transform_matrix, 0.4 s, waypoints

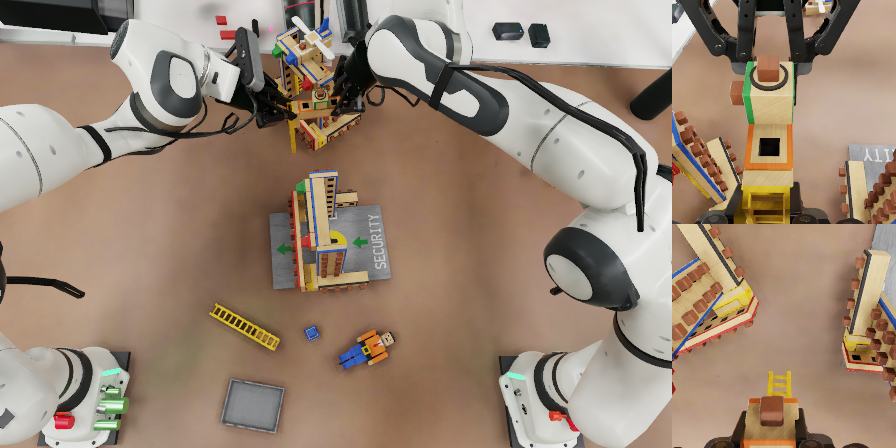R 574 -32 319, -2 40 -91, -98 -20 -7, 32. L 555 70 326, 16 -70 -69, -98 -18 -4, 32. Camera -12 -4 1117, 35 -4 -93, 0 -100 4
right matrix: 0.212 -0.977 -0.018 0.574 -0.892 -0.201 0.405 -0.032 -0.399 -0.070 -0.914 0.319; gripper: 0.032
left matrix: 0.095 -0.982 0.161 0.555 -0.689 -0.182 -0.702 0.070 0.719 -0.044 -0.694 0.326; gripper: 0.032

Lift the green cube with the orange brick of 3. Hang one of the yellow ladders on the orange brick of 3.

right matrix: 0.207 -0.978 -0.023 0.575 -0.892 -0.198 0.407 -0.033 -0.402 -0.063 -0.913 0.319; gripper: 0.000
left matrix: 0.095 -0.982 0.160 0.555 -0.682 -0.182 -0.708 0.069 0.725 -0.042 -0.688 0.326; gripper: 0.005
